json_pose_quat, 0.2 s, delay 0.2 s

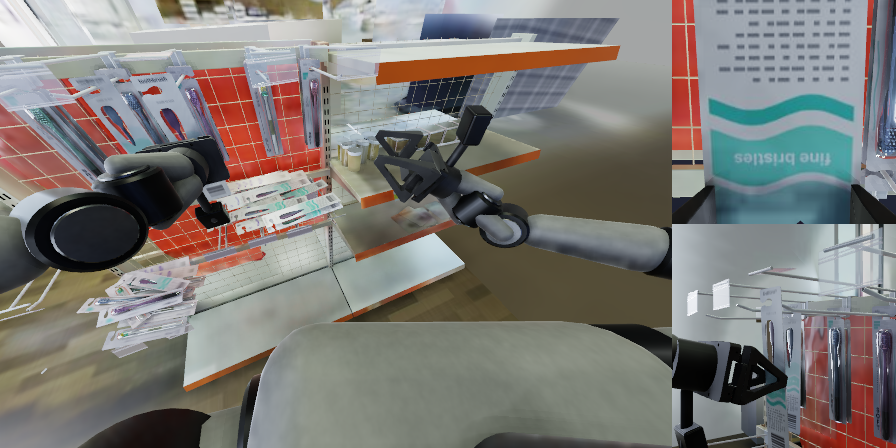R 378 -16 1073, 15 90 42, 99 -17 0, 89. L 417 323 1042, 88 41 -23, -43 90 -2, 45. Base. Camera 64 61 1222, 69 0 -72, -1 -100 0
{"right": {"position": [0.378, -0.016, 1.073], "rotation": [0.544, -0.414, -0.348, -0.641], "gripper": 0.089}, "left": {"position": [0.417, 0.323, 1.042], "rotation": [0.606, -0.178, 0.765, 0.127], "gripper": 0.045}, "base": [0.000, 0.000, 0.000]}

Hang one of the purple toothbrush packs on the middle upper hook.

{"right": {"rotation": [0.544, -0.414, -0.348, -0.642]}, "left": {"position": [0.422, 0.317, 1.044], "rotation": [0.605, -0.172, 0.767, 0.124], "gripper": 0.043}}
